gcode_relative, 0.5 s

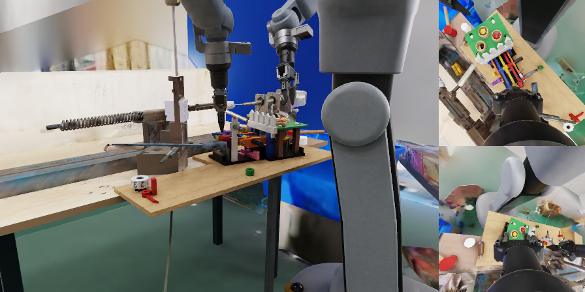R 224 -156 183, -22 47 -85, 27 87 41, 44. L 362 56 112, 0 -11 -99, -42 90 -10, 0. Camera -71 926 307, 44 -86 -25, -89 -45 0

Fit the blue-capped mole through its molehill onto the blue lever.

T1 G91 G1 X-6.2 Y-12.5 Z-6.6 A8.3 B3.5 C-17.3 S44.5
